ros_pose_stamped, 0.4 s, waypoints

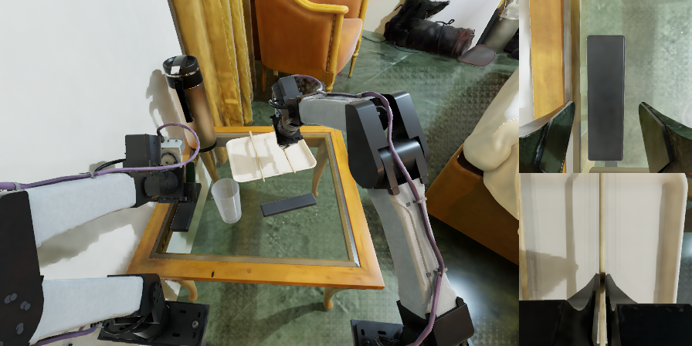R 526 6 54, 60 20 -77, 32 -95 0, 6. L 294 278 65, 70 3 -72, 3 -100 0, 67. Camera -88 -2 567, 68 11 -73, 10 -99 -5
right_pose: {position: {x: 0.5259, y: 0.0061, z: 0.0542}, orientation: {x: -0.929, y: -0.153, z: -0.332, w: 0.054}}
right_gripper: {position: 0.0058}
left_pose: {position: {x: 0.2939, y: 0.2776, z: 0.0648}, orientation: {x: -0.927, y: -0.015, z: -0.376, w: 0.007}}
left_gripper: {position: 0.0672}

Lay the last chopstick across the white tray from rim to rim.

right_pose: {position: {x: 0.5270, y: 0.0062, z: 0.0542}, orientation: {x: -0.928, y: -0.154, z: -0.335, w: 0.055}}
right_gripper: {position: 0.0000}
left_gripper: {position: 0.0685}
